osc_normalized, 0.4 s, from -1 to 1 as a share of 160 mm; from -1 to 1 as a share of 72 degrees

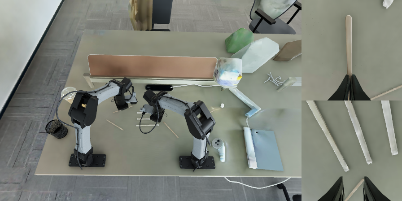R 249 -80 60, 0 1 -100, 94 -33 0, 27. L 326 145 46, -2 2 -100, -92 -40 1, 4. Camera -180 -26 992, 52 -1 -86, 1 -100 2

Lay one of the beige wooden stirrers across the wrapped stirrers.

[0.132, -0.584, 0.015, -0.004, 0.002, -0.478, 0.43, -0.088, -0.330, 0.042, 0.004, -0.004, 0.284, 1.00]
